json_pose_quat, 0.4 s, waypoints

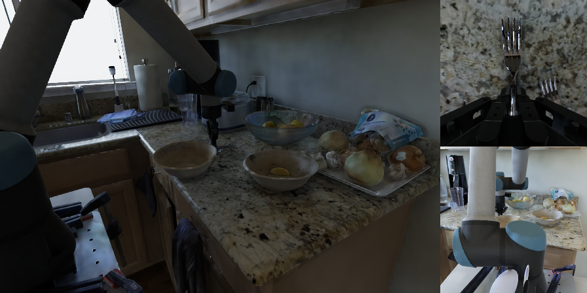R 578 261 24, 0 0 -100, -38 -93 0, 6. Camera 108 -482 350, 52 77 -36, 82 -57 -4
{"arm": {"position": [0.578, 0.261, 0.024], "rotation": [0.000, 0.982, -0.191, 0.002], "gripper": 0.006}}

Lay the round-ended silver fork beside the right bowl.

{"arm": {"position": [0.576, 0.253, 0.097], "rotation": [0.002, 0.982, -0.191, 0.000], "gripper": 0.000}}
